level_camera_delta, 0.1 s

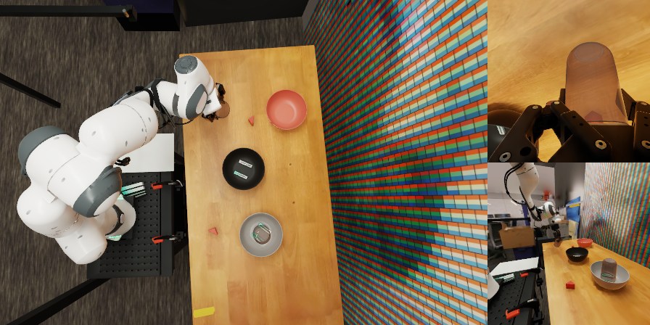R -92 1154 336, 20 97 -11, 38 3 93, 68. Camera 1246, 1 99 11, 100 -1 0

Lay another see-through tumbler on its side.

R504507484523510543460
